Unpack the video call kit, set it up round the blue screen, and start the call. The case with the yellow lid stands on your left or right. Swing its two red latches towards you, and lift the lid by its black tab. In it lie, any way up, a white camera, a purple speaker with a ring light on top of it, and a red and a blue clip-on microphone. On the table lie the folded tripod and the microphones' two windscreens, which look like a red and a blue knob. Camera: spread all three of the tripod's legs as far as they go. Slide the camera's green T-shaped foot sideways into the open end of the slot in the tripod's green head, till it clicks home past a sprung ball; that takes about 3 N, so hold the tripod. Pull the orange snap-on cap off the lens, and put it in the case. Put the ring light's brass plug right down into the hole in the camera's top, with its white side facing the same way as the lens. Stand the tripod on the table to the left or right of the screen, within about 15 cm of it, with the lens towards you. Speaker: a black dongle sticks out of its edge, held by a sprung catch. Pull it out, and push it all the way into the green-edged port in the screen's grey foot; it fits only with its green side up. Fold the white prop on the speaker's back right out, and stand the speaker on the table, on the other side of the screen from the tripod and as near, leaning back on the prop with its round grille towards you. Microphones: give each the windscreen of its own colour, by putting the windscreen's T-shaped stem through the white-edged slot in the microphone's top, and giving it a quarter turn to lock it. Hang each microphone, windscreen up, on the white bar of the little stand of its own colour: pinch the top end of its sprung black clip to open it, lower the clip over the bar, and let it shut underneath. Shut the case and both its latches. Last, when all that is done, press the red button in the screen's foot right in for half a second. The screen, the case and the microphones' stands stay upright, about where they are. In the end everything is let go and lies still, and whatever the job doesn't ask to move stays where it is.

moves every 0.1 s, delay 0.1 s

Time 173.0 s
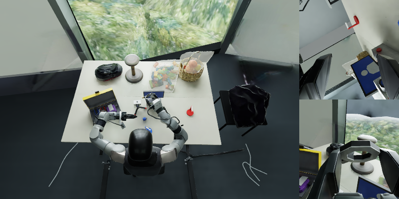C562 R497722378448493585585493552044e550752319 L477766356597523510475590537055e422741314

R485540525467531470490e433458533 L480510524470475463500
R484546521476528463490 L480509522469474462500
R483547518482526459490 L480508521469474462500
R482550514491523457490 L480507520469474462500
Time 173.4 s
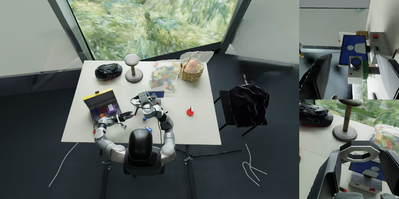C562 R489732385483536592594477526044e527738332 L472771364592491538511599498055e425751313

R483549512497521455490 L481505520470474462500
R488542510503517461490 L484502517475479468500
R492535508506513468490 L488499514481483473500
R503519508506509481490 L494497509490491484500
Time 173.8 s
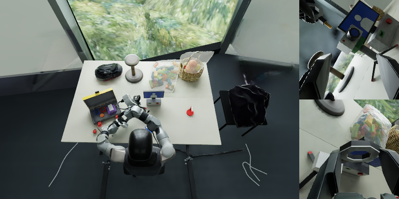C562 R478750386518543588576437515044e507731329 L466775370570477568552582475055e427760307

R508504508506506491490 L499498503495496492500
R509495507505504497490 L502499500498500497500
R503494504504501498490 L503501498
R502494503504500497490 L501502498
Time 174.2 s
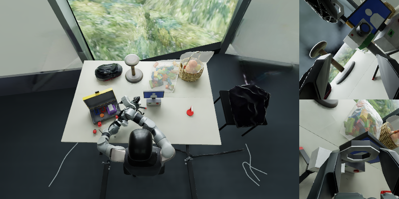C562 R479754387528539588570429509044e501730325 L465774372563475574561575474055e427762305

R501493503504500498490 L502502497
R501494502503500498490 L502501498
R500496501 L502501498
hold
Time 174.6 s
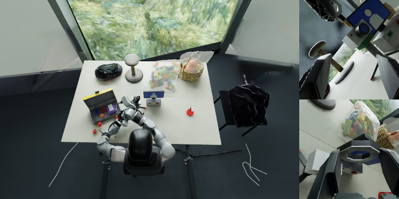C562 R479753388529536589569428507044e500729325 L465774372563475573562574473055e427762305

hold
hold
hold
R498503499501500502490
R497505499503499503490
